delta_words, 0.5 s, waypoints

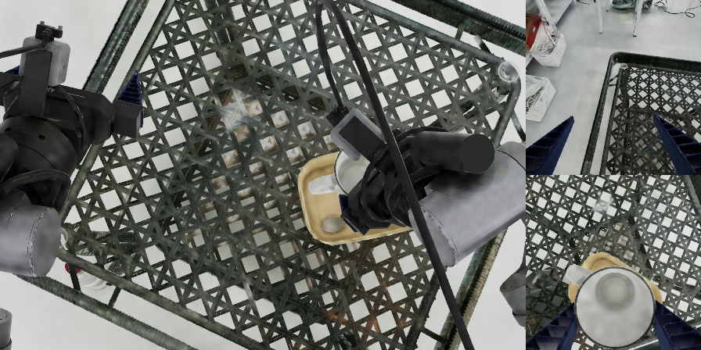R 126 992 180, -32 90 29, 67 0 74, 76. L -201 911 294, 21 57 79, 97 -2 -24, 103. Camera 1118, 0 98 18, 100 0 0

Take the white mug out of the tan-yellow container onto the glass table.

R left 132 near 8 tipaway 1 ccw 19 close 16
